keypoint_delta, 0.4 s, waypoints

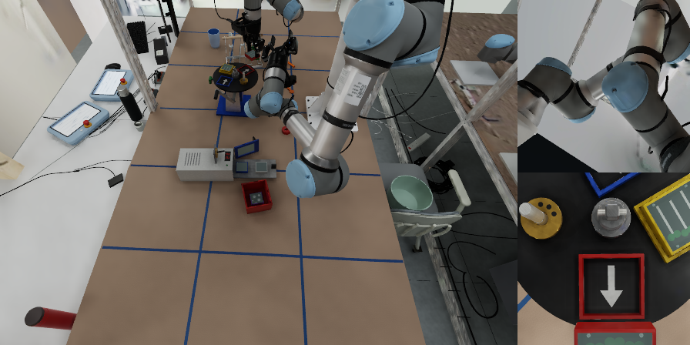R -18 769 1229, 1 100 0, -65 1 76, 56. L 98 555 1009, 15 -30 94, -85 44 28, 72. Camera 1048, 1 83 55, 100 -1 0

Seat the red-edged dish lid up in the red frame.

R480518486478500530530500470 L499500500504498499497502501
